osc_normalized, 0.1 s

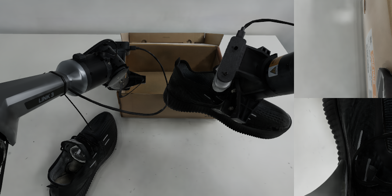R 301 -134 233, 50 24 -83, 82 -44 36, 82. L 438 101 106, 56 -2 -83, -4 -100 0, 11. Camera 19 38 564, 62 -2 -78, -1 -100 1

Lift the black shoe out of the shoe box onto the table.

[-0.092, -0.004, -0.102, 0.000, -0.003, -0.031, 0.19, 0.000, 0.000, 0.000, 0.000, 0.000, 0.000, 1.00]
